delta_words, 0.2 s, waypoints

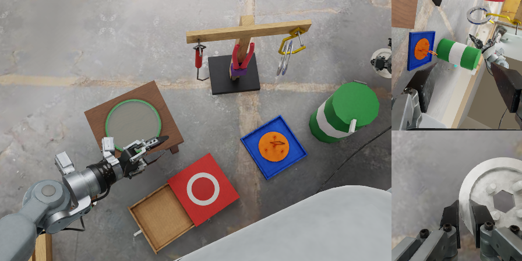R 564 1105 499, -2 88 47, 100 6 -7, 12. L -79 909 189, 77 39 50, 20 -90 39, 59. Camera 1200, 0 97 24, 100 0 0

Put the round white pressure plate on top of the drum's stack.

R left 21 up 30 near 5 tipnear 2 tipleft 3 close 12 L left 1 down 1 away 1 tipaway 0 open 1
